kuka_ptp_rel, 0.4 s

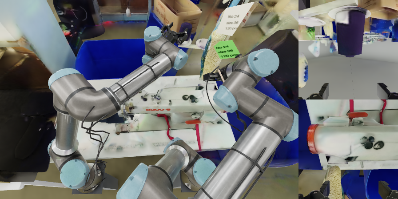R joints 46 -127 111 -96 -70 -41, 375 -352 883, 50 -1 -87, -2 100 -2, 88. L joints 42 -60 61 -5 78 -179, 727 -218 917, 81 -58 9, 58 81 -1, 87. Camera -82 -25 1459, 52 -2 -86, -1 -100 2

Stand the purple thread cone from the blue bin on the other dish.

R: PTP_REL {A1 -0.41, A2 0.77, A3 -0.03, A4 -0.41, A5 0.01, A6 -0.11}
L: PTP_REL {A1 0.02, A2 0.07, A3 -0.12, A4 0.05, A5 0.02, A6 0.00}
L: GRIP(87.6)
